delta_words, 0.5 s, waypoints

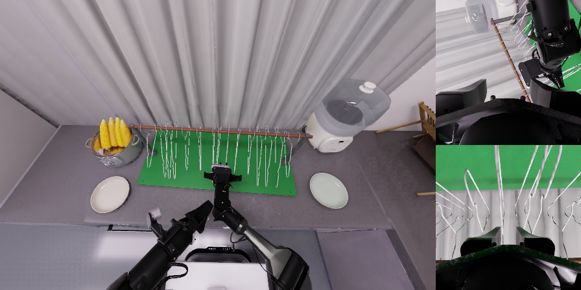R 24 654 296, 7 40 91, -100 -2 9, 21. L -40 444 69, 59 32 74, -39 92 -9, 60. Camera 865, 0 85 53, 100 0 0

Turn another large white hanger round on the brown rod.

R left 37 up 8 away 1 tipnear 1 ccw 1 tipleft 1 open 1 L right 0 tipaway 0 open 1
